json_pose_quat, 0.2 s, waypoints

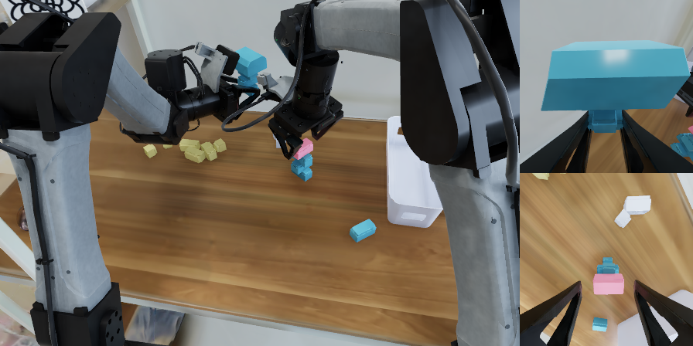R 397 1 86, 11 12 -99, 75 -67 0, 72. L 510 118 124, 73 -65 -21, -67 -74 0, 38. Camera -109 -23 539, 68 15 -72, 14 -99 -7
{"right": {"position": [0.397, 0.001, 0.086], "rotation": [0.033, -0.910, -0.407, -0.075], "gripper": 0.072}, "left": {"position": [0.510, 0.118, 0.124], "rotation": [0.226, 0.725, -0.278, 0.588], "gripper": 0.038}}

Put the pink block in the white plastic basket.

{"right": {"position": [0.396, -0.002, 0.080], "rotation": [0.029, -0.914, -0.400, -0.069], "gripper": 0.067}, "left": {"rotation": [0.224, 0.726, -0.284, 0.586], "gripper": 0.034}}
